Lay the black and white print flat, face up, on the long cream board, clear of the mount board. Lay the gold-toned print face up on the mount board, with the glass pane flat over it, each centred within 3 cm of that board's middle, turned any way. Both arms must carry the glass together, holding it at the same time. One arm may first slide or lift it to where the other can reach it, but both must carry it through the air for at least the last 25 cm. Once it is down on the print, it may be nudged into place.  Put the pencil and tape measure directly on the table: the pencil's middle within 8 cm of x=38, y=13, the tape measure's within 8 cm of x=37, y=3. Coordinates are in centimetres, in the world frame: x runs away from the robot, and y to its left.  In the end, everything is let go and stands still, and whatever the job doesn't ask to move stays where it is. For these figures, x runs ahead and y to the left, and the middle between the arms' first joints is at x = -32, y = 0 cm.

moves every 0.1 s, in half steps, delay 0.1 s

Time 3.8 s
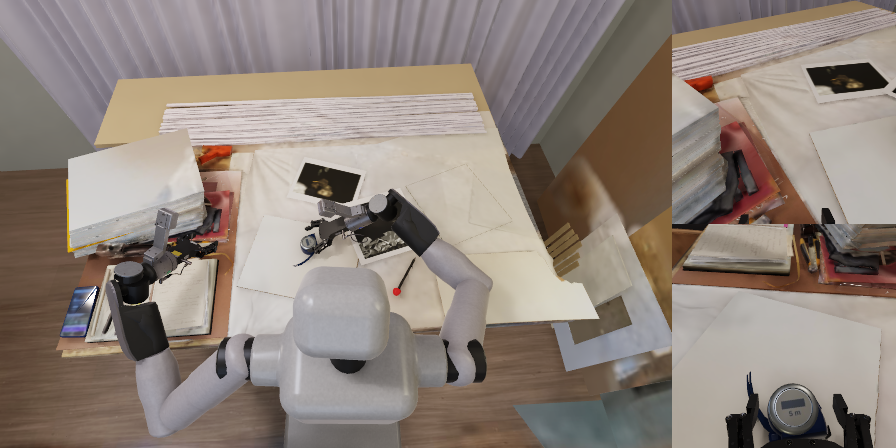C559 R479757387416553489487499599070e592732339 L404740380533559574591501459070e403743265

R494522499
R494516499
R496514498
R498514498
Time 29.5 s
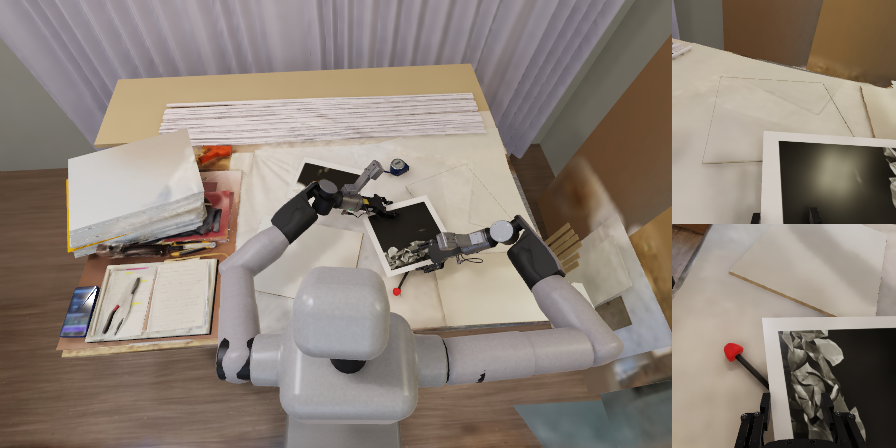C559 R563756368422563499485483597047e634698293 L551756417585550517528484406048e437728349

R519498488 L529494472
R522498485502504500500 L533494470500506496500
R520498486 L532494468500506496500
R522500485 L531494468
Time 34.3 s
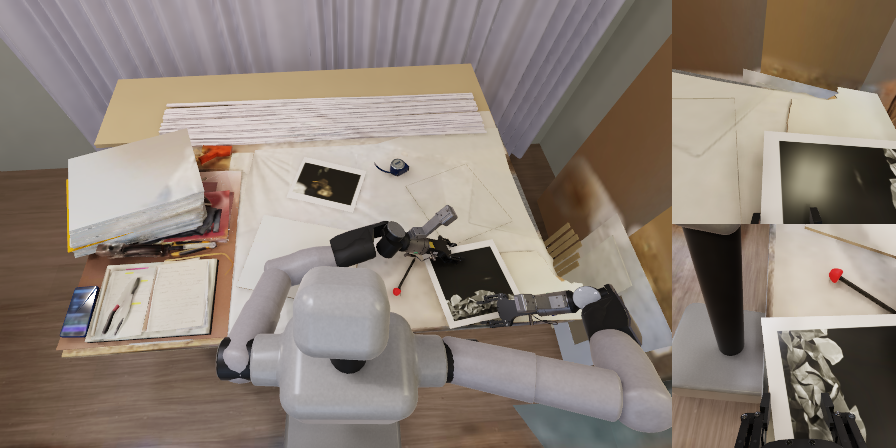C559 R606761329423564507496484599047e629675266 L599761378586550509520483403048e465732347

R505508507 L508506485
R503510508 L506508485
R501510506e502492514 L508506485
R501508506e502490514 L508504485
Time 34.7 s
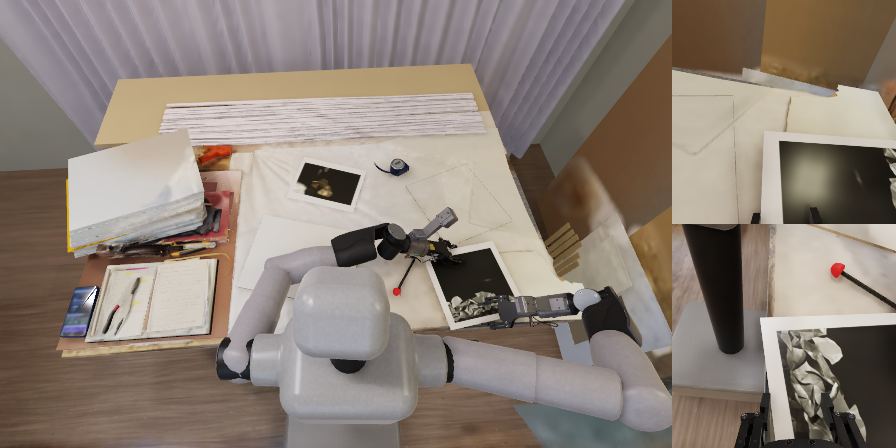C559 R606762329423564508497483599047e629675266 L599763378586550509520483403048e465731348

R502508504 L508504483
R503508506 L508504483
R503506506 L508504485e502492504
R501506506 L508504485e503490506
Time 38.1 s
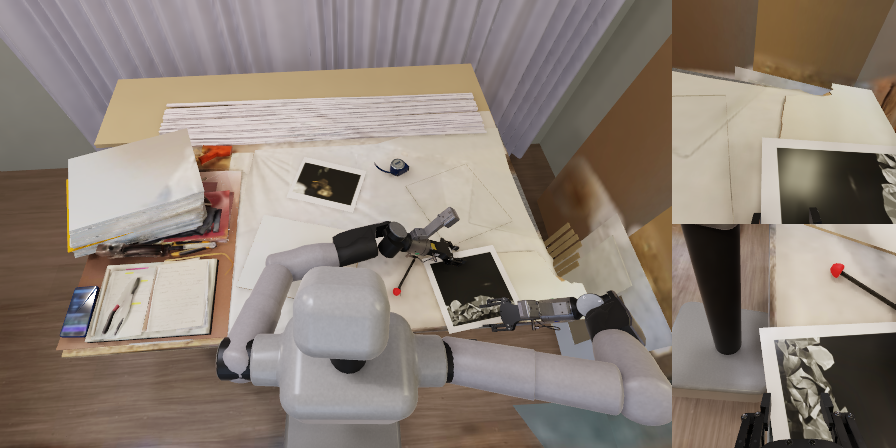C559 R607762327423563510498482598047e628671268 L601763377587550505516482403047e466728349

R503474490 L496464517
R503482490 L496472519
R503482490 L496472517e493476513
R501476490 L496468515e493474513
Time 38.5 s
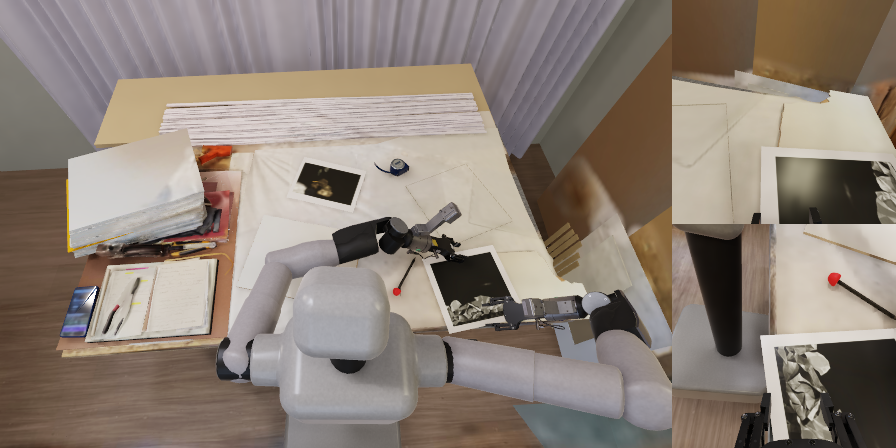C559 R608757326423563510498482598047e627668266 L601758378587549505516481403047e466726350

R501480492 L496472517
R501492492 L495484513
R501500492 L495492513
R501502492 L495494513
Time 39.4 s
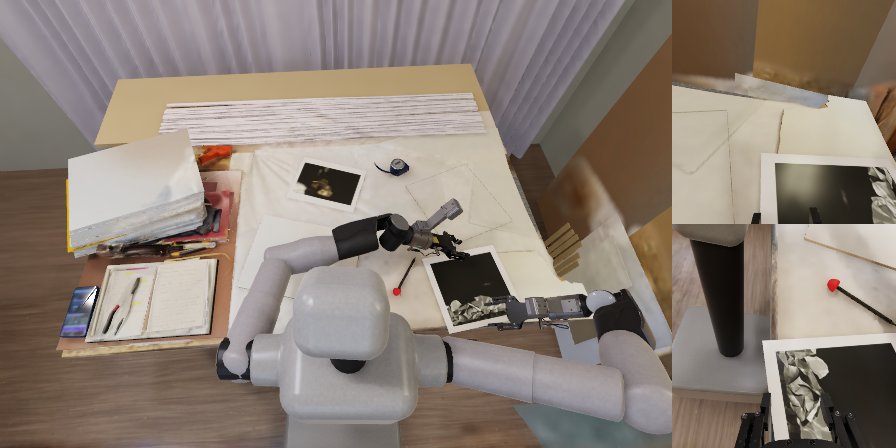C559 R608753325423563510498482598047e625666265 L601754378587550505516482403047e466723352

L499496510
L499498506
L498496504
L500496504
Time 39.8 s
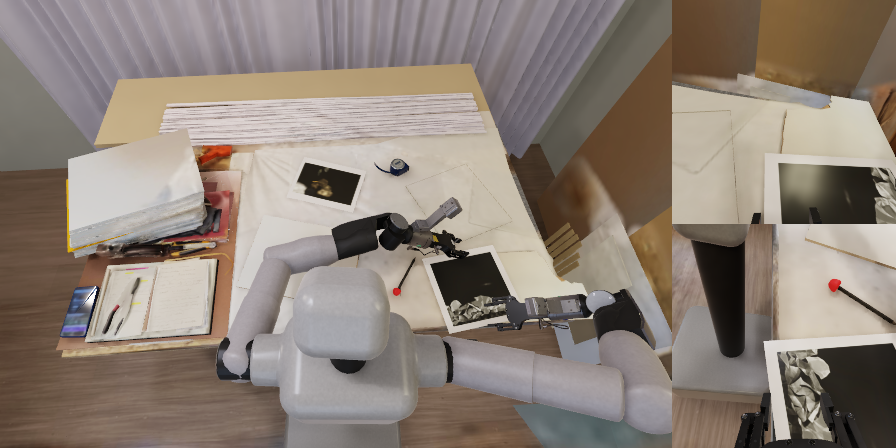C559 R608753325423563509497483598047e625666265 L600754379587550506517482403047e465722352

L498498504
L498498504
L498498504
L498498504
L498498504
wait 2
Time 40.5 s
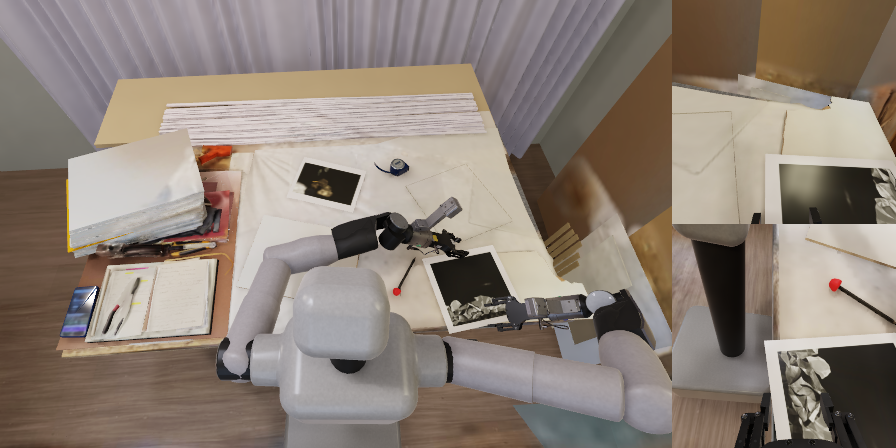C559 R608753325423563509497483598047e625666265 L600753379587549506517483403047e465722352

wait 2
L483502530500492500500e490504501
L431502613498474504500e464506502
L348508711495450509500e430510504
L254512787493428513500e399510500
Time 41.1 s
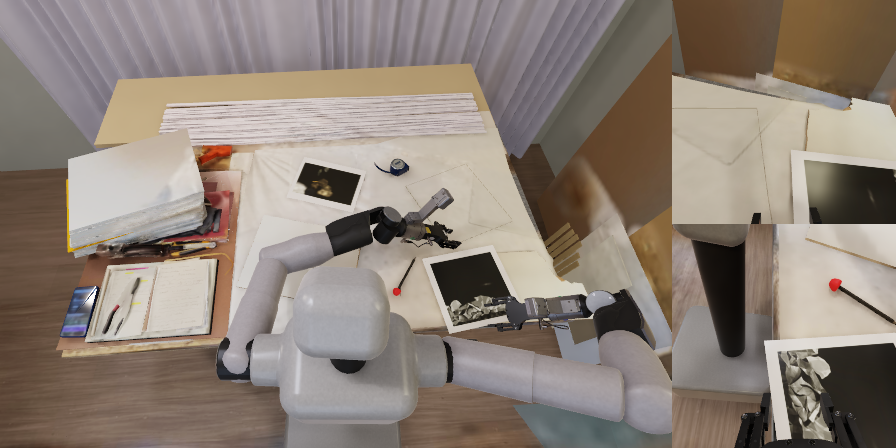C559 R608753325423563509497483598047e625666265 L591753394584551516529482406047e461723352

L324510684495452509500e431508498
L279508677495446509500e424506491
L179510697490430515500e399506484
L238510656493444511500e420502485
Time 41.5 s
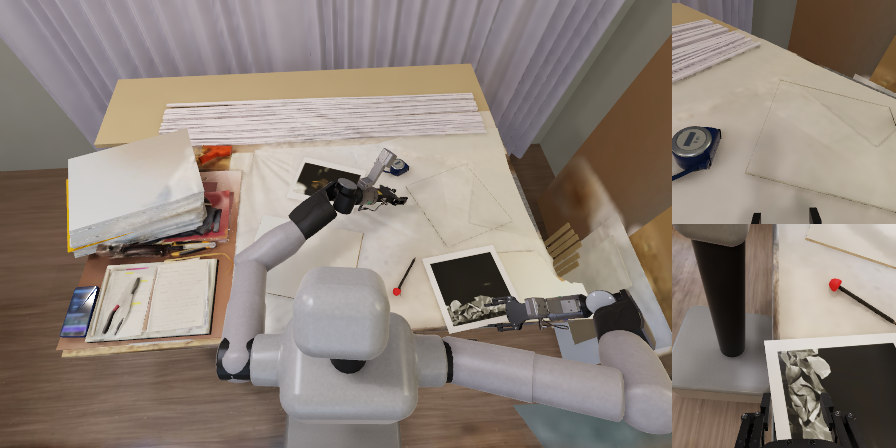C559 R608753325423563509497483598047e625666265 L545755437566559546566483427047e445724351

L241502609493450509500e427500480
L200500587489444511500e420498473
L257500571495454509500e435496479
L328500530496470504500e454498481
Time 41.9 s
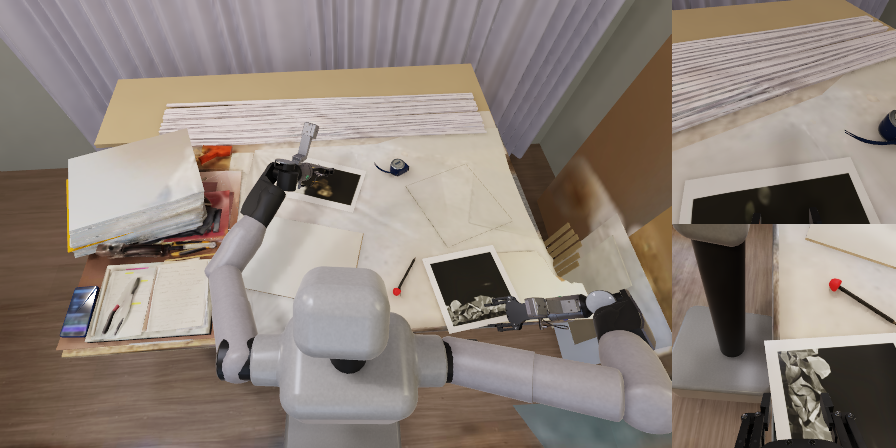C559 R608753325423563509497483598047e625666265 L487755461539567564590487459047e428724348

L377502512494478503500e468500486
L407500513496482502500e479498490
L484504500
L504506498
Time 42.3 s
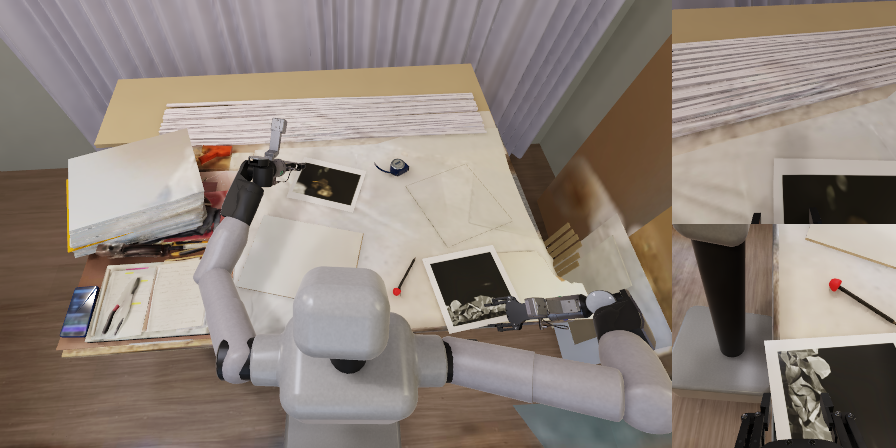C559 R608753325423563509497483598047e625666265 L466754464529569567595488472047e422723345

L502504498
L502504500
L504504500
L502504500
L502504500
L502504500
L502504500
L502504500
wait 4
R496502504502498500500e502506500
R480508518508490501500e510522501
R456512539519478504500e521548506
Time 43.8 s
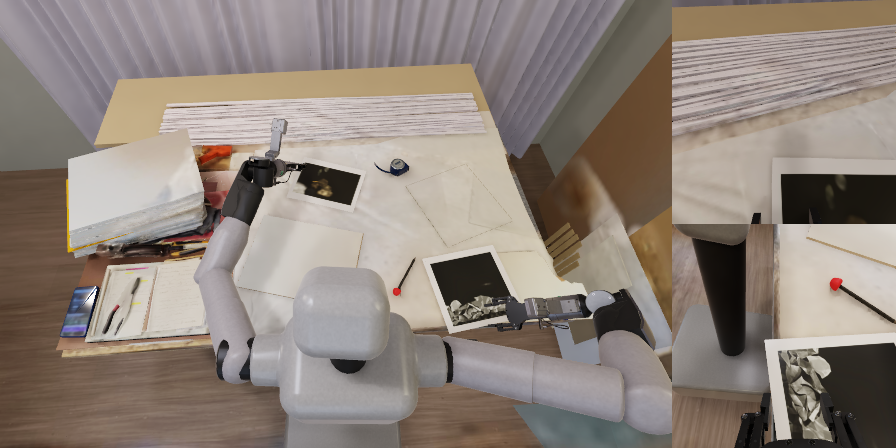C559 R607754325423564509496482598047e626668265 L467755464529569566595488471047e422723345

R433512560527466505500e530570515
R417504582537456504500e531584527
R403492600546450501500e531590545
R395476615554446496500e525588561
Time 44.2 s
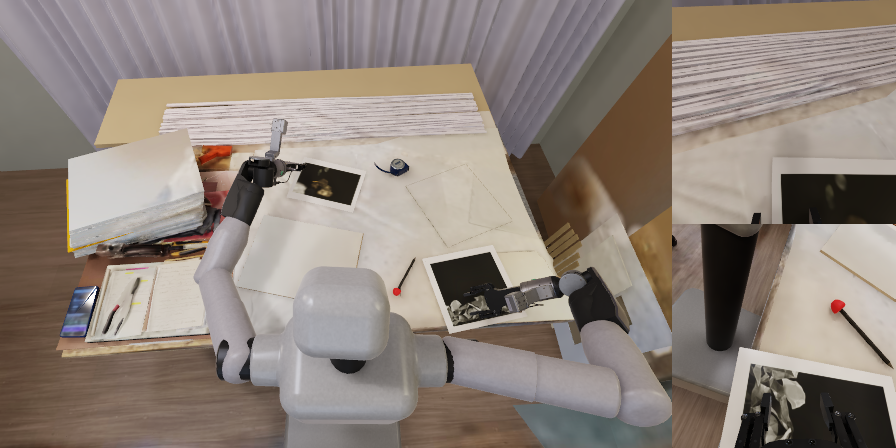C559 R595757337422563501472464589047e631680269 L467755464529569566595488471047e422723345

R390458624559444489500e519580580
R388438626565446484500e511564593
R389418622569448484500e502546600
R396406611566452482500e494526601
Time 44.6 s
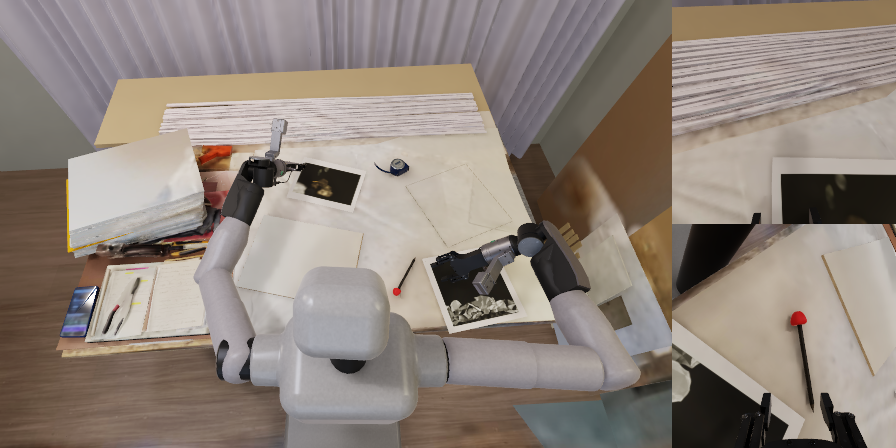C559 R574750360429571499439440552047e634695284 L467755464529569566595488471047e422723345

R404402594562458481500e489510594
R416408574554466484500e485496580
R436422552541476487500e487490560
R461450529525486491500e490490537
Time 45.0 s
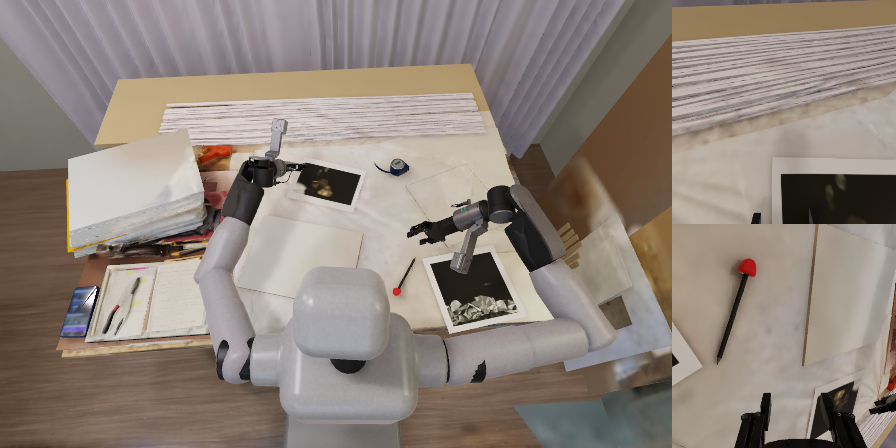C559 R558734378438578512423437508047e633697301 L467755464529569566595488471047e422723345

R483478512510494497500e496496517
R494492503
hold
hold
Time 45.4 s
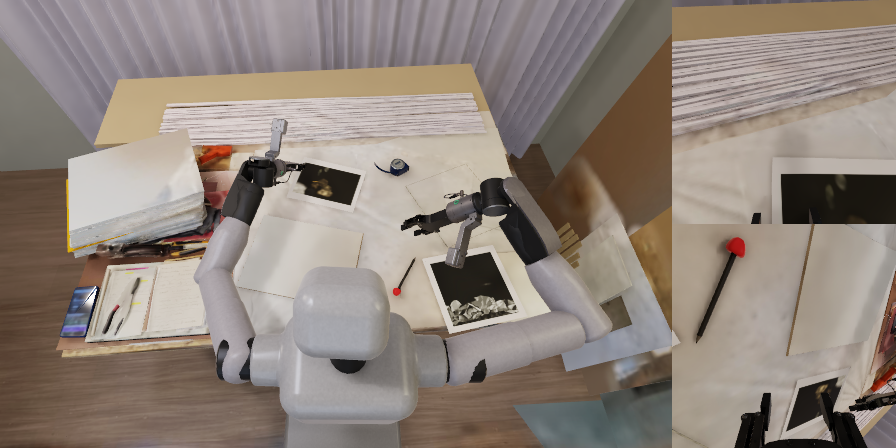C559 R554729380440578514421439500047e632696305 L467755464529569566595488471047e422723345

hold
R497502508e499500506
R493510523500502498500e493500523
R485520546497506494500e485502544
R476532567493510493500e473500566
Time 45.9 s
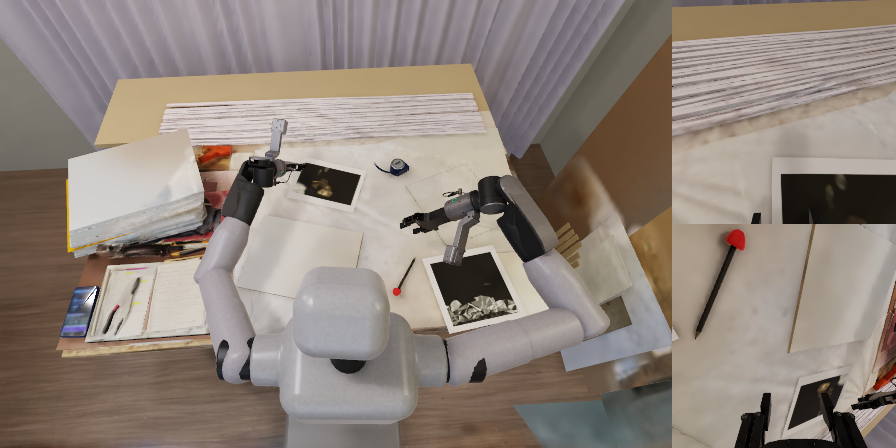C559 R553731384441579515420440502047e630696308 L467755464529569566595488471047e422723345

R465544583493512491500e461500583
R457554596494514487500e449498595
R448560603496516480500e435496602
R442566605497516476500e420492604
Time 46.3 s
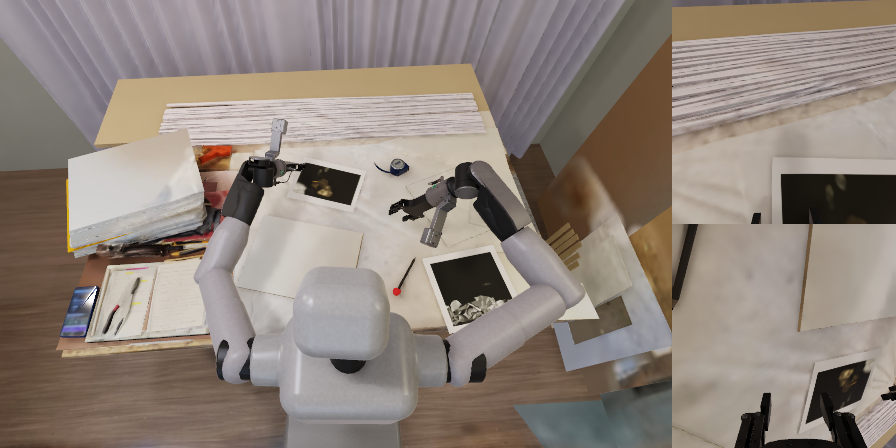C559 R547740402450585518416448513047e622696324 L467755464529569566595488471047e422723345

R438566606501516474500e407490601
R438562604506516469500e396488593
R437550600510514467500e387484582
R437538594514514468500e383484570
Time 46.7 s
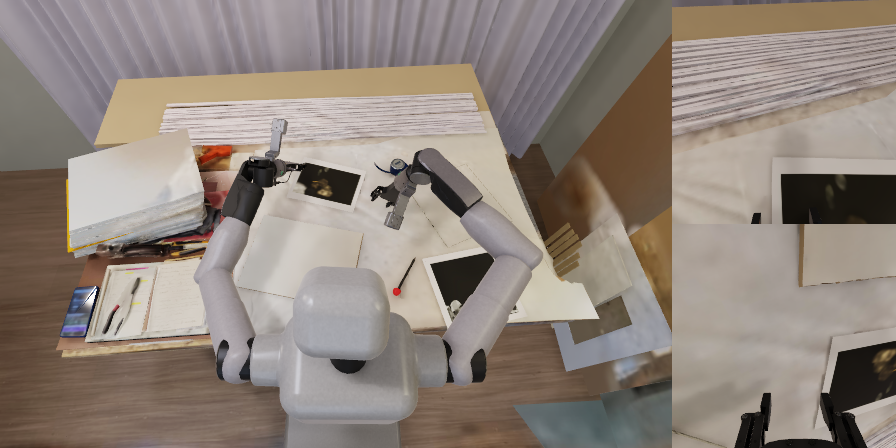C559 R537754423471592525409465523047e604694343 L467755464529569566595488471047e422723345

R442522587521512469500e387484553
R445508577523510471500e394486541
R451496566523508473500e403486530
R456488555522506479500e418488520
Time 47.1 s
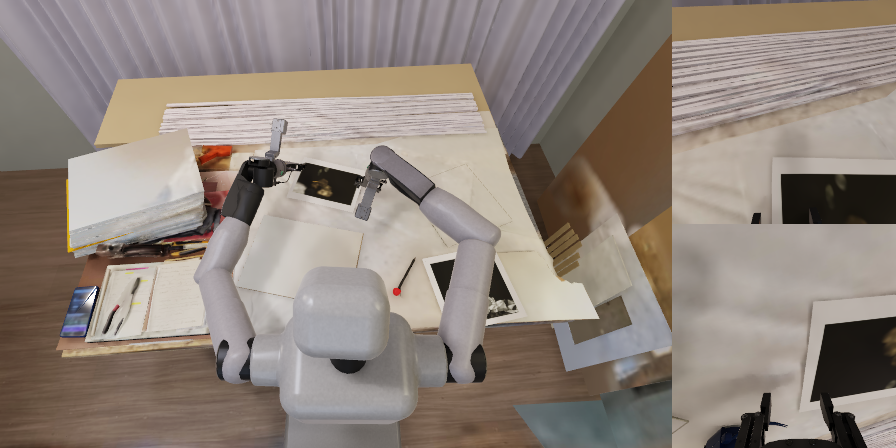C559 R526758441494591540406482528047e582692354 L467755464529569566595488471047e422723345

R466486540516502486500e439492511
R481490524511502491500e464496506
R493494511505502495500e484498502
hold
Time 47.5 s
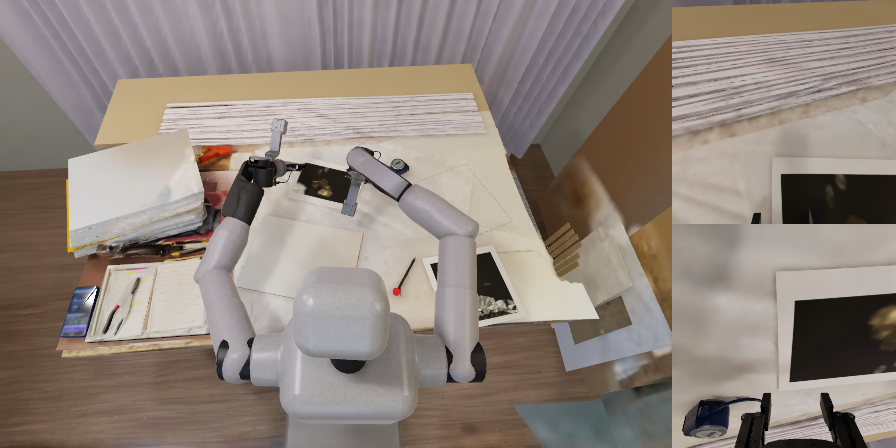C559 R521756448503587549405488529047e571690356 L467755464529569566595488471047e422723345

hold
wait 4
R500512504 L500510500
R503522508 L498522502
R500522502 L498520500
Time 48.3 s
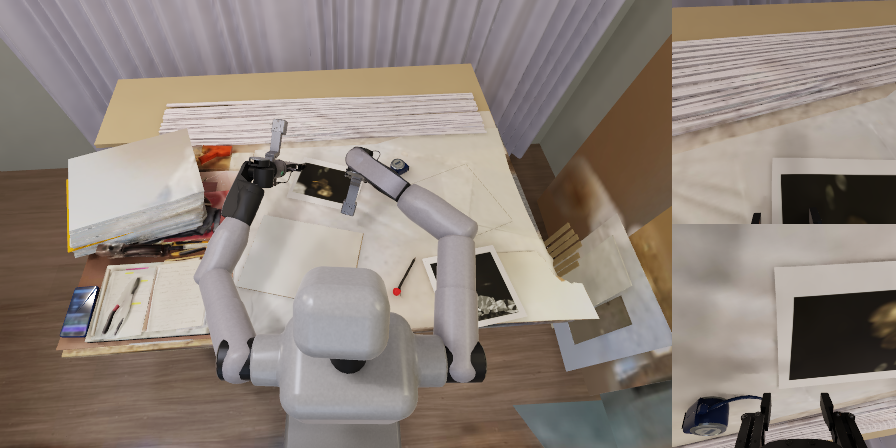C559 R521756449504587550405488529047e570690356 L467756464529569566595488471047e422723345

R500522500 L498520500
R498524500498502500500 L500520502
R498528500 L500524500
R498526500 L500522500e492496497
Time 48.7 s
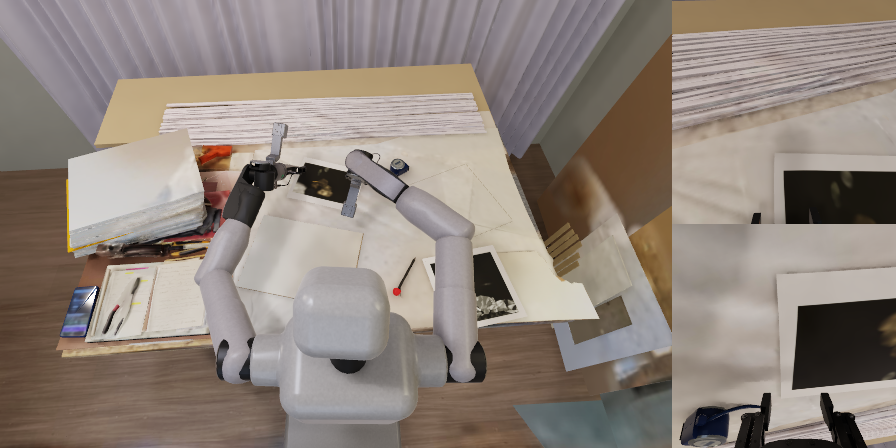C559 R521760449505587549405488530047e569692356 L466760465529569566595488471047e422724345

R498522500e498500500 L500520500e492494499
R500518500e498498500 L492514501
R500514500 L494508501
R498514500 L496510500
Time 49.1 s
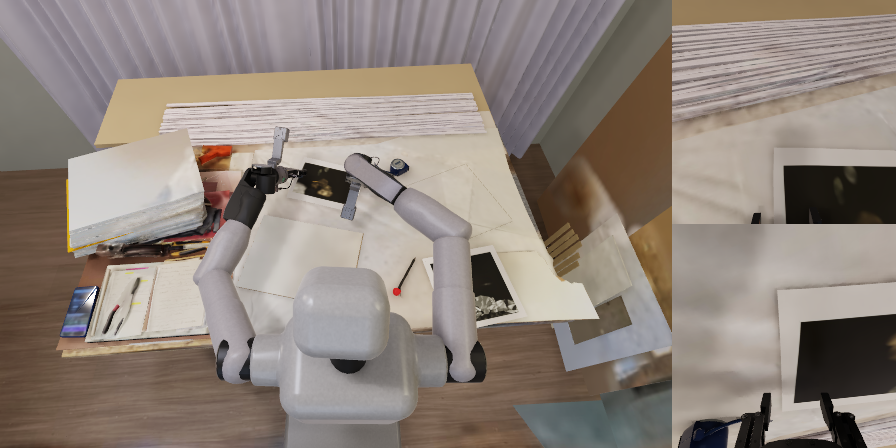C559 R521764449505587549405488530047e568693356 L467764464529569566595488471047e422724345

R498516498 L496514500
R498516498 L496514500
R498514500 L498510500
R496512500 L502508498
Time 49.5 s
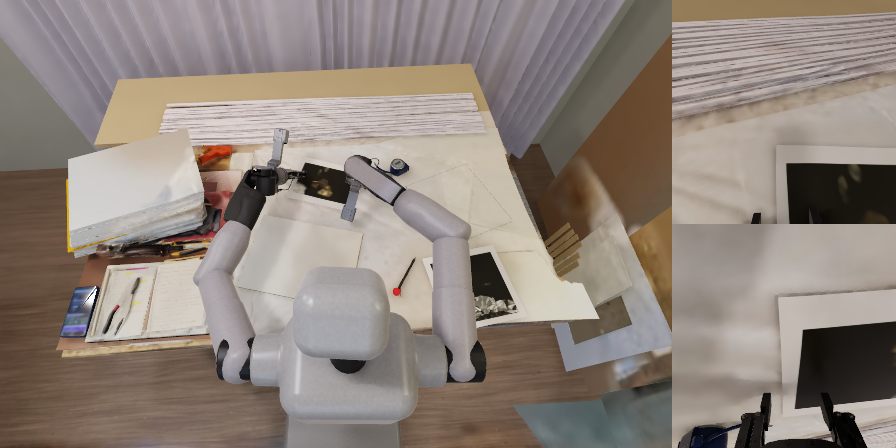C559 R521766450505587549405488530047e568694357 L466766465529569566595488471047e422725344

R494510499 L504508498
R494510499 L506508499
R494508501 L506504499
R494508501 L504506500
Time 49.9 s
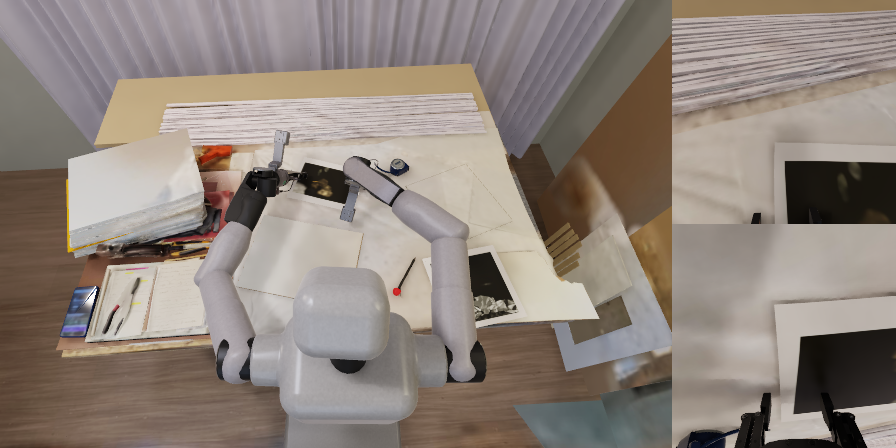C559 R521768450505587549405488530047e567695357 L467768464529569566595487471047e422725344

R494510499 L502506498
R494512499 L504508498
R494510499 L504504500
R494510499 L504508498
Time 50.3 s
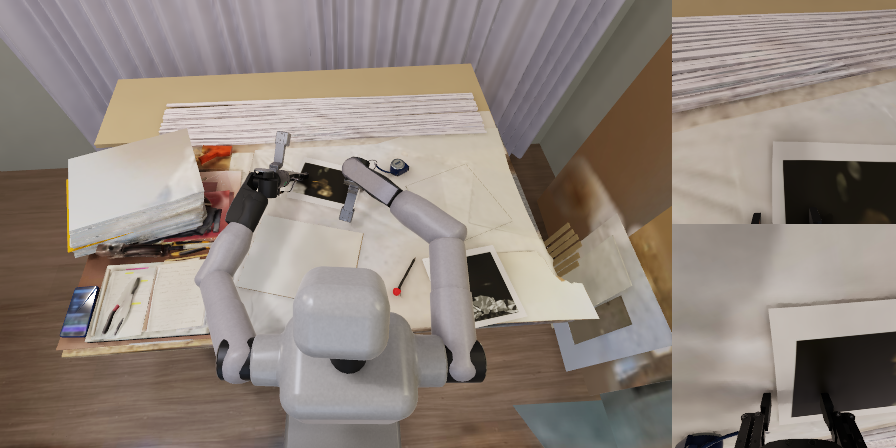C559 R520768450505587549405488530047e566695357 L468768464529569566595488471047e423726344

R494512499 L504510498
R492514497 L505512495
R493516495 L504512496
R493516495 L503512494
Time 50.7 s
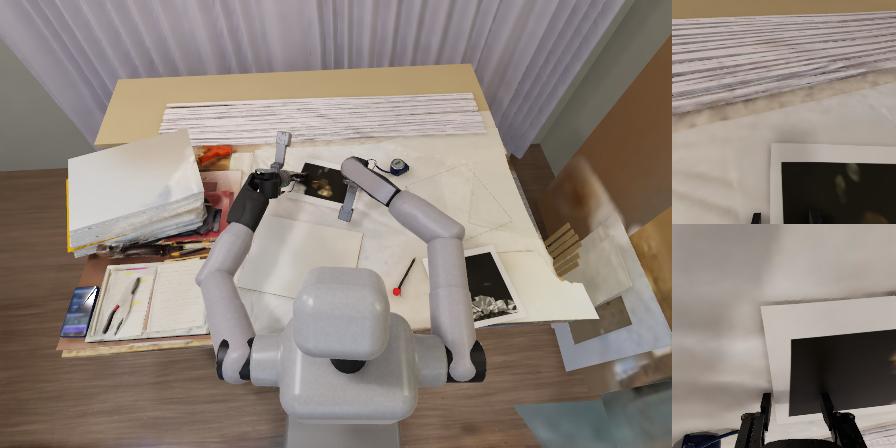C559 R519768451505586550406488531047e565696357 L468768465529568567595488471047e423726344

R495516495 L503512494
R495516493 L503512494
R497516490 L501512494
R497516490 L501512494
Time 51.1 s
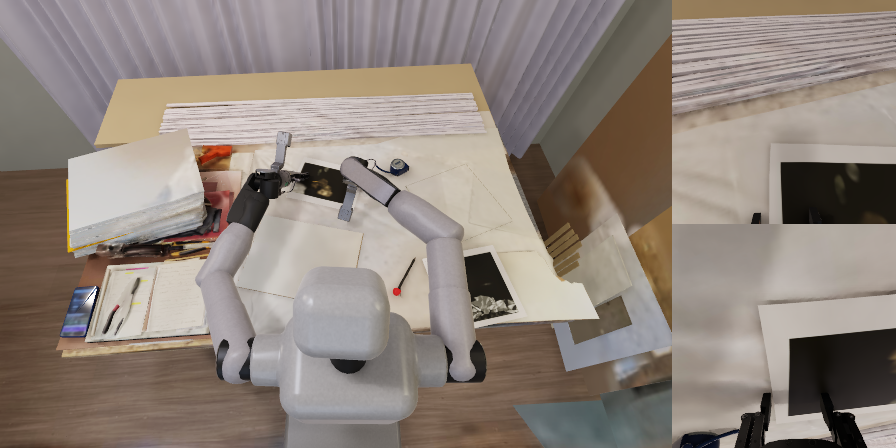C559 R519768451505586550406488531046e564696357 L468768465529568567595488472047e423726344

R497516490 L503512494
R497516490 L503512494
R497516490 L501512494
R497516490 L501512494
R497516490 L503512494
R497516490 L503512494
R497516490 L501512494
R495516491 L501512494
R493514493 L505512493
R491512493 L509510493
R489512493 L511510491
R487512493 L513510490
R485510494 L513508490
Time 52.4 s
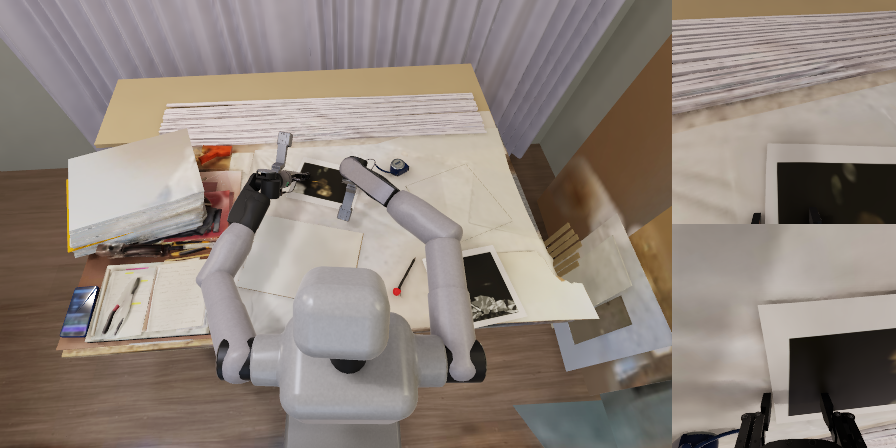C559 R519768452506586550406488531046e563696357 L469768464528568567595488472047e423726344

R485508494 L513508490
R485508496 L513506490
R483506496 L515506490
R483506494 L515506492
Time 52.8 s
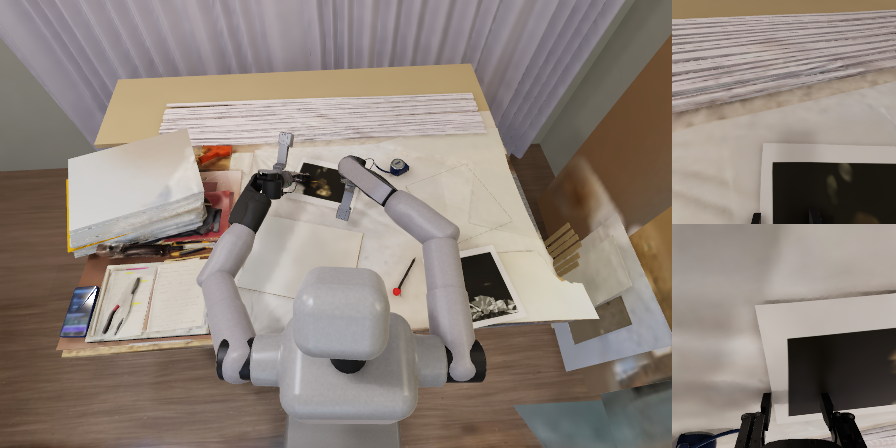C559 R518768452506587550406489531046e562696357 L470769464527568568595489472047e424727344

R483504492 L515504492
R485500492 L515500492
R485496494 L515494492
R483484494 L515484494
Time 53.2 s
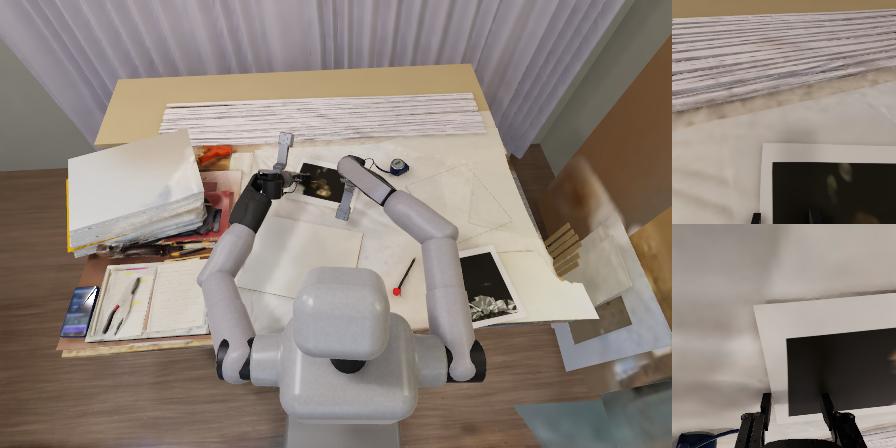C559 R518768452507587549406490531047e561696357 L469769464527569567596489473047e424727344

R483474496 L516474496
R483468496 L516464498
R483470496 L516460498
R483478496 L516468498
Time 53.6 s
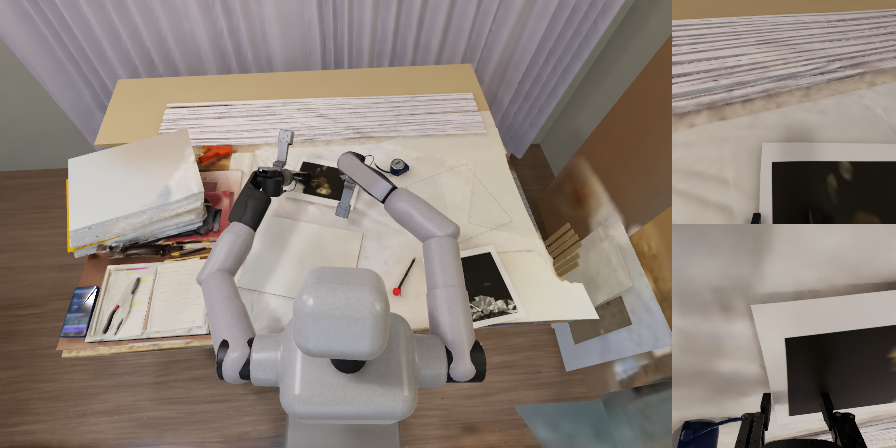C559 R518764452507587549406490532047e561694357 L470765463527570566596489473047e423726345

R483478496 L516470498
R483476496 L516468498
R483478496 L516468498e491480505
R483484496 L516474498e490480503
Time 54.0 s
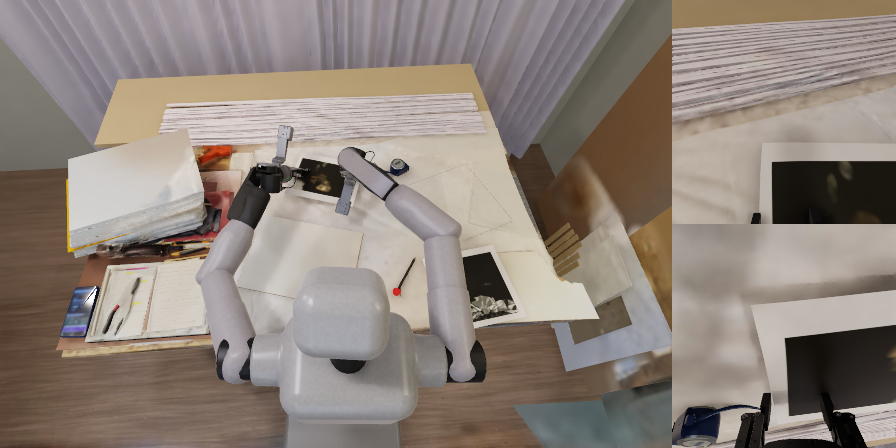C559 R518760452507587549406490531047e562692357 L470761463527570566596489473047e423725345

R483492494 L514484498
R483496494 L514490498
R483500494 L516492496
R483500496 L516492496
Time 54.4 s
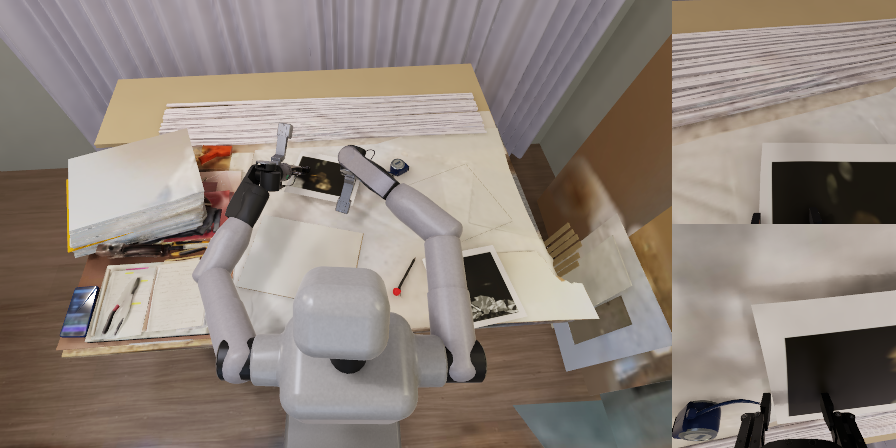C559 R518758452507587549406490531047e562691357 L469759463527570567596489473047e422722345

R483500496 L516492496
R485500496 L516494496
R487500495 L516494496
R488500497 L516494498
R488500497 L516494498
R488500497 L516494496
R486500498 L516496496
R486500498 L516496496
R486500498 L514496496
R485500496 L514496496
R485498492 L513496492
R484498488 L513496488
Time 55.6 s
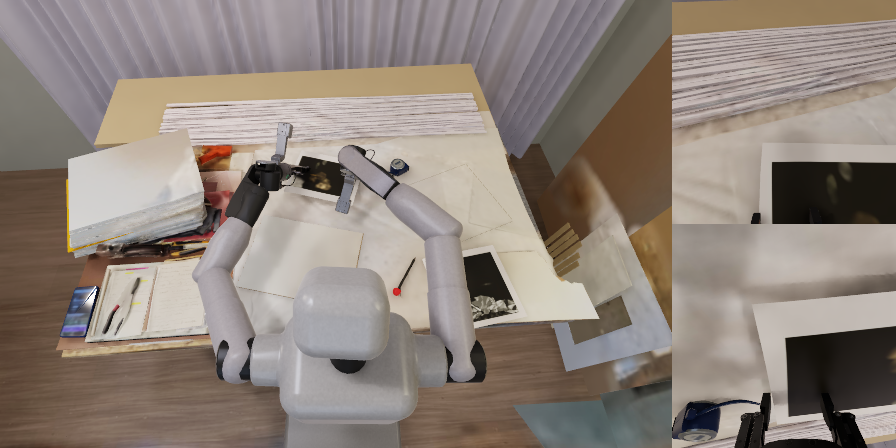C559 R518758451507587549406490531047e562691357 L469758463527569567596489473048e422722345

R483496478 L510494479
R480494470 L507494471498502498500
R483494476 L507494477
R483494478 L509494477498504498500e481492492
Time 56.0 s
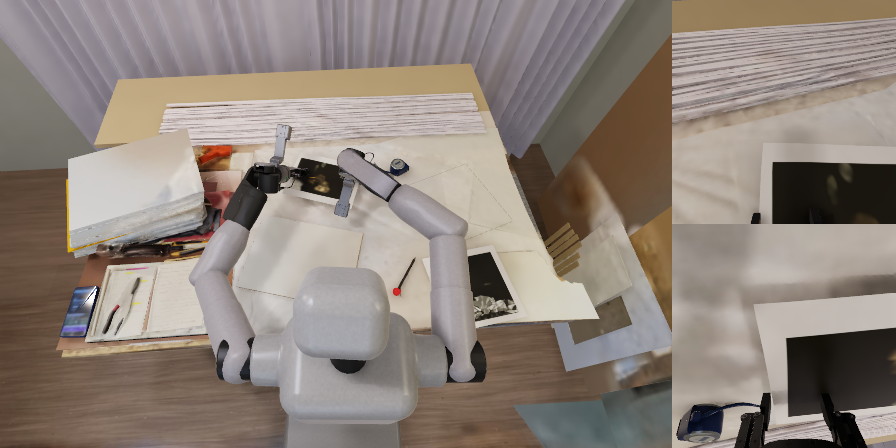C559 R517758448507587549406490531047e565690356 L469758460527570566596489473048e419723343

R483494472 L507494471e475488491
R478494468e518476496 L502492470498504500500
R480494470e516472496 L505492471
R485492474 L508496469496504498500
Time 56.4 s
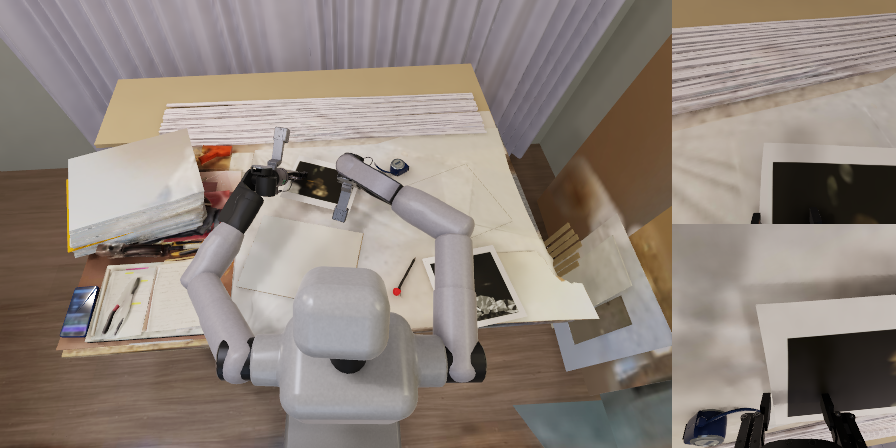C559 R515757442506587548406489532047e569688356 L467757455526571565596489473048e415722341

R485494472 L508498467496504498500
R484496470 L508498467
R482498468 L506500467496502498500e474486487
R482498468e509472495 L506500467496502498500e473480489
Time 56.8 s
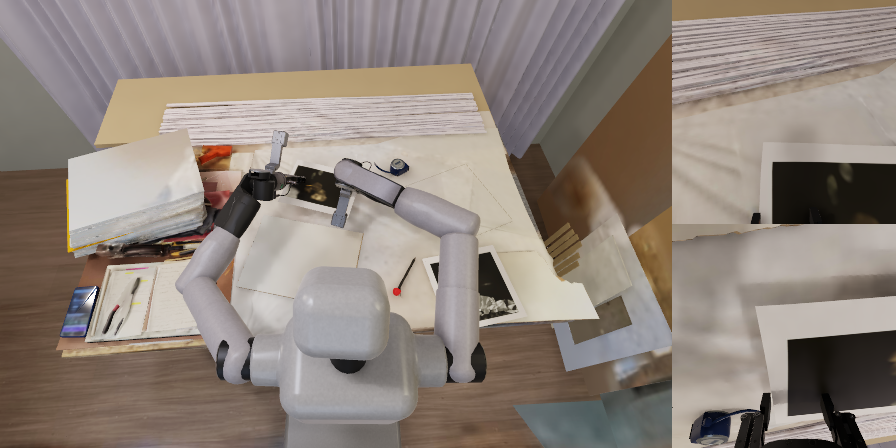C559 R514756437507587549406490531047e571685355 L466756450526572564596489473048e412723338

R483496476e503470494 L507496475
R488492479 L509494475498504498500
R485496474 L506498469496504498500
R482498470 L506500465496504498500
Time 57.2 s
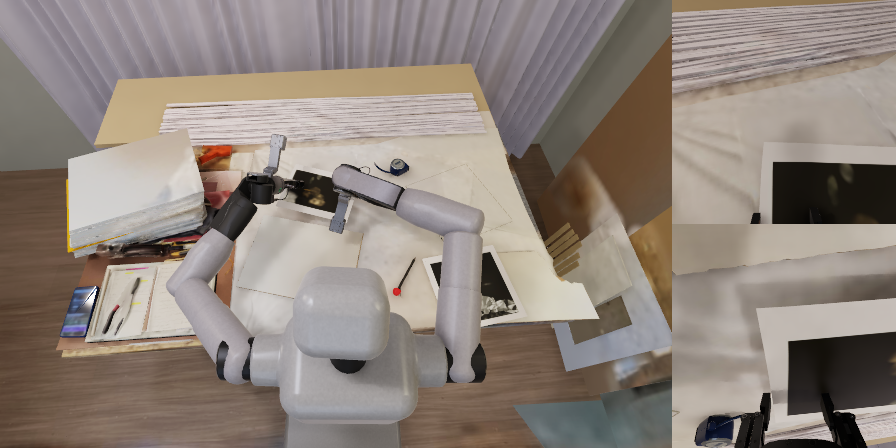C559 R513756432506587549406489531047e572681354 L465756445526574562596489473048e407721336

R484496470e503474494 L508500467e476484487
R484496470e501468492 L508500467496504498500e476480487
R483492474 L506498467
R484494482 L507496477
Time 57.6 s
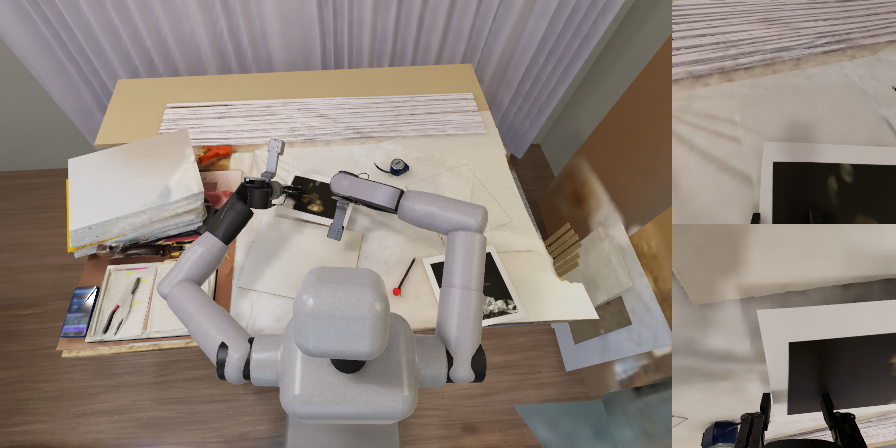C559 R512756426506587548406489531047e573677354 L464756439526575561596489473048e403719333

R486498480 L509500475
R487498475 L510500469496504498500
R484496470e497470492 L508500465496504498500e480482486
R482494470e495466491 L508498465496504498500e480480486
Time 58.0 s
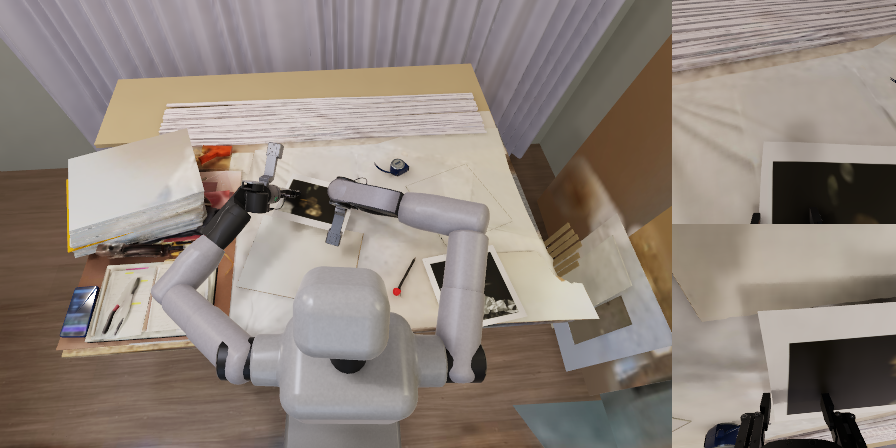C559 R510757421506587548406489532047e574676353 L463756435525576560596489473048e401718331

R483492474504496502500 L504496467
R483496474 L506496467
R486496482 L509500475498504498500
R486496482e493478493 L509500475496504496500
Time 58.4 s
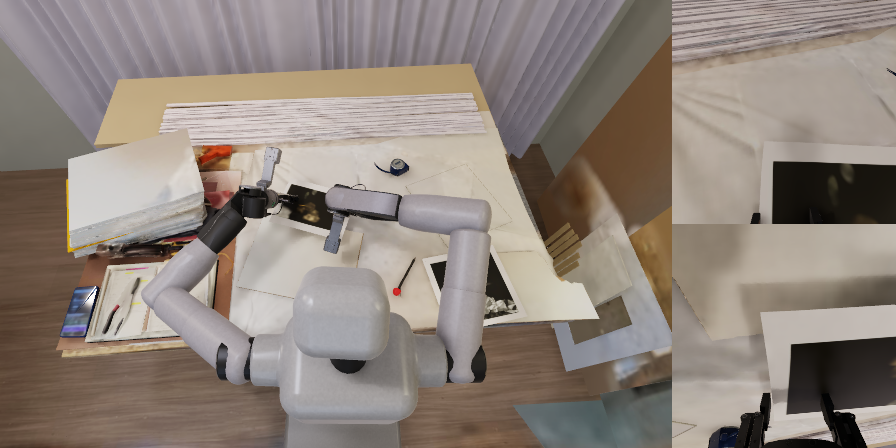C559 R509757416506587549405489531047e573671352 L461756429525577559596490473048e397715327

R485494478e493474491 L508500469496504496500
R483492476 L506498465496504498500
R483494474 L506500465e484482486
R483496472 L508500465496504498500e484480486
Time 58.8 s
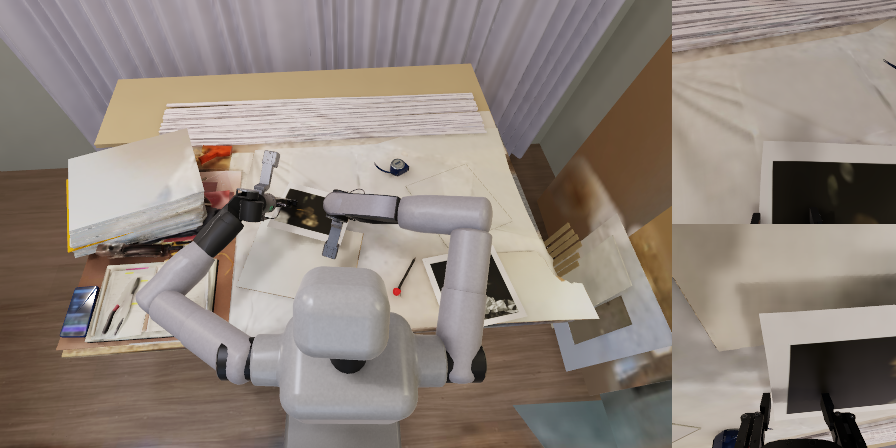C559 R508756411506587549406489531047e573668351 L460756424525578557596489473048e395714325

R482494470 L506498465
R484494480e491478491 L509496475
R484494482e489476491 L509500475498502498500
R486492482 L508502469496502498500
